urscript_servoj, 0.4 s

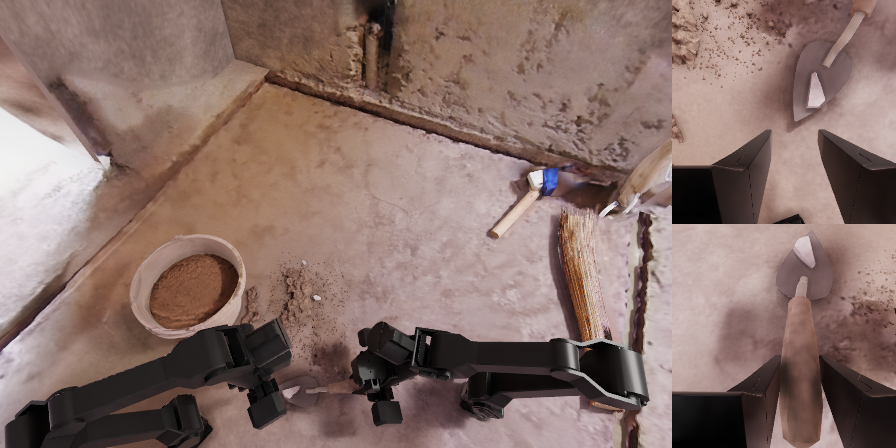R joints 12 60 22 -14 -17 -17, 47 -46 55, -5 66 -75, 100 5 -3, 23. L joints -24 60 47 -65 0 -1, 68 137 108, 8 -19 -98, -93 -37 0, 32. Camera -140 -3 943, 56 -4 -83, -10 -100 -2
servoj([0.2079, 1.0549, 0.3900, -0.2368, -0.2882, -0.2937]) # right
rq_move(187) # right
servoj([-0.4209, 1.0405, 0.8152, -1.1414, -0.0058, -0.0097]) # left
rq_move(159) # left

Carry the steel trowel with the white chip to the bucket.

servoj([0.1447, 1.0913, 0.6711, -0.4871, -0.3121, -0.3248]) # right
rq_move(255) # right
servoj([0.1280, 0.6559, 0.9131, -1.3784, 0.0065, 0.0373]) # left
rq_move(157) # left
